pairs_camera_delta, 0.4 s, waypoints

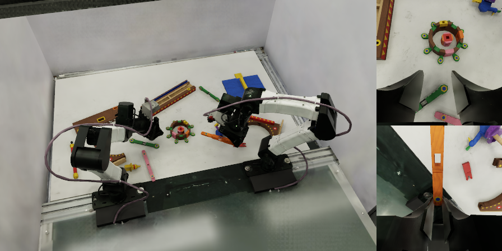R 191 65 1250, -20 55 81, 39 -71 58, 14. L -132 13 1348, 70 -14 70, 65 52 -55, 50. Camera 1148, 0 -62 -78

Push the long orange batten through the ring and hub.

R: position x=-54 y=+43 z=+71 rotation rx=+1.7 ry=+8.8 rz=+12.6 grip=-14 | L: position x=-7 y=+9 z=+11 rotation rx=+2.8 ry=-3.8 rz=+4.1 grip=+1
